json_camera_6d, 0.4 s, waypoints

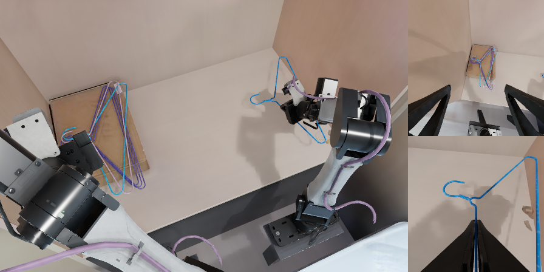R 279 -101 1059, -41 -18 89, 84 -46 30, 4. L -267 36 545, -38 -24 89, 86 -44 25, 89. Camera 945, 0 -51 -86
{"right": {"position": [0.279, -0.101, 1.059], "rotation": [-0.354, -0.872, -0.339, 0.839, -0.456, 0.297], "gripper": 0.004}, "left": {"position": [-0.267, 0.036, 0.545], "rotation": [-0.332, -0.863, -0.380, 0.861, -0.442, 0.251], "gripper": 0.089}}

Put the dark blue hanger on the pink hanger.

{"right": {"position": [0.142, -0.101, 0.993], "rotation": [-0.387, -0.837, -0.387, 0.799, -0.514, 0.312], "gripper": 0.000}, "left": {"position": [-0.266, 0.037, 0.545], "rotation": [-0.331, -0.864, -0.379, 0.862, -0.440, 0.250], "gripper": 0.090}}
